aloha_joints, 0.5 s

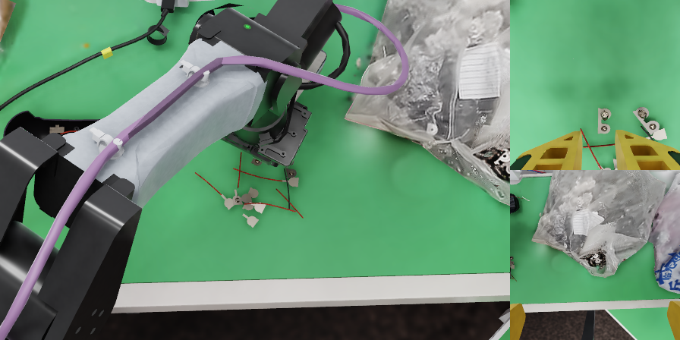R joints -13 78 98 -83 -6 -10, 277 -277 308, 46 -1 -89, -2 -100 -1, 93. L joints -36 118 87 -52 -3 -5, 340 -2 40, 13 -2 -99, -50 -87 -4, 18. Camera 18 1 856, 33 0 -94, -3 -100 -1
[-0.621, 2.058, 1.512, -0.906, -0.054, -0.096, 0.19, -0.224, 1.356, 1.714, -1.455, -0.097, -0.175, 1.00]

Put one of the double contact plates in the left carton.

[-0.615, 2.068, 1.503, -0.908, -0.023, -0.072, 0.18, -0.224, 1.356, 1.714, -1.455, -0.097, -0.175, 1.00]
